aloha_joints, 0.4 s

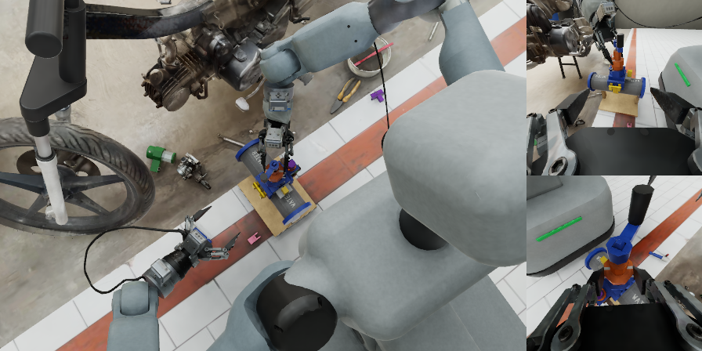R joints 22 72 -98 79 43 21 -57, 288 43 263, -58 41 -70, 60 80 -3, 50. L joints 109 -18 -28 -97 -42 -34 49, 237 225 299, 24 -91 -35, -96 -27 2, 101. Camera 48 229 1376, 21 -13 -97, -53 -84 0
[1.903, -0.319, -0.488, -1.696, -0.729, -0.596, 0.857, 0.99, 0.380, 1.253, -1.702, 1.372, 0.754, 0.369, -0.990, 0.49]

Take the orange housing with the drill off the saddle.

[2.025, -0.365, -0.546, -1.781, -0.748, -0.445, 0.610, 0.60, 0.400, 1.242, -1.693, 1.397, 0.762, 0.354, -1.001, 0.09]
